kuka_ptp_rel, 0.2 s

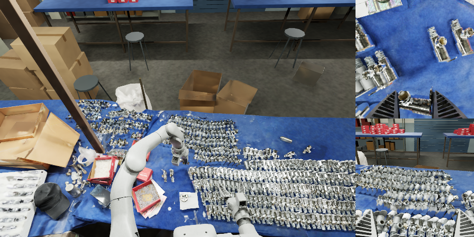R joints -128 4 8 -164 5 -18 6, 341 -263 201, 93 -1 -36, -1 -100 0, 119. L joints -51 8 120 -59 19 -59 -41, 540 -2 118, 6 -6 -100, 38 93 -4, 51. Camera -47 42 1301, 63 -3 -77, -8 -100 -3

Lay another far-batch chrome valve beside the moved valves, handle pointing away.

L: PTP_REL {A1 1.14, A2 -1.26, A3 -2.96, A4 3.68, A5 13.49, A6 -8.97, A7 10.56}
L: GRIP(34.8)
